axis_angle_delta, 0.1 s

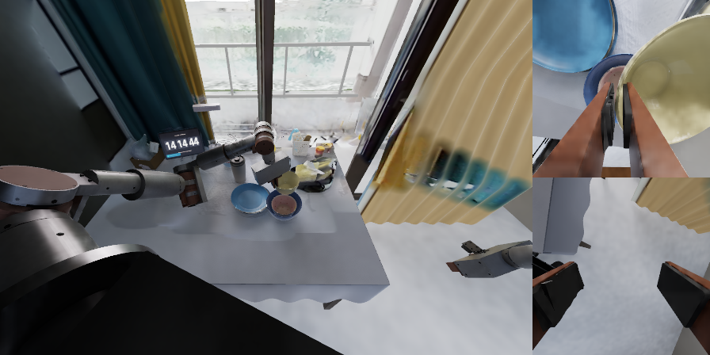R 584 -453 167, 30 0 -95, 60 -77 19, 72. L 655 216 183, 14 -11 -98, 76 -62 18, 7. Base. Head 23 45. Camera 144 29 766, 65 29 -71, 39 -92 -1

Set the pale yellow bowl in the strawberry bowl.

right position: 0.0 0.0 0.0
left position: -3.9 -1.0 -0.3; rotation: 0.11 0.16 -0.98 10.4; gripper: 0.0
base: 0.0 0.0 0.0
head: -0.1 -0.1
